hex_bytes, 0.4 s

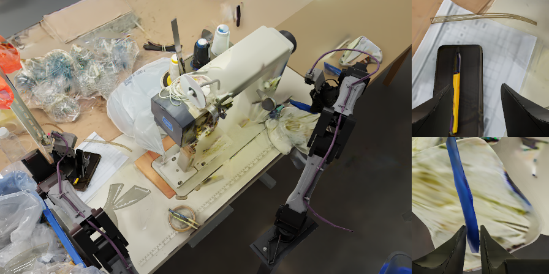R 385 1111 857, -56 73 39, 54 -4 84, 13. L -421 1129 652, 23 43 87, 97 -1 -25, 44. Camera 1255, 0 84 55, 100 0 0

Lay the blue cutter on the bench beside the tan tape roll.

7E65C679B890781762FFF8008008008008008007E0
